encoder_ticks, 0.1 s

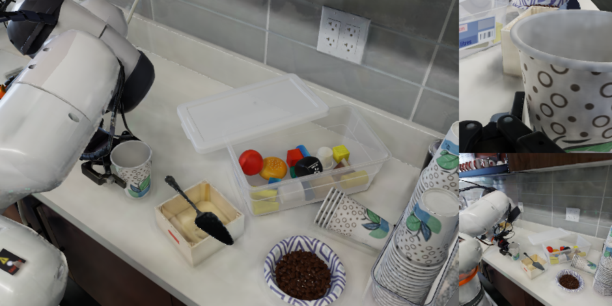R joints 13 69 46 -96 -70 54 -3, 380 192 56, 8 -98 -18, -100 -8 -1, 75. Camera -32 -404 797, 56 45 -70, 63 -78 0
2197,2836,2568,957,1249,2657,2019,75

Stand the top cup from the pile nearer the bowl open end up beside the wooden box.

2197,2834,2570,956,1251,2652,2019,76
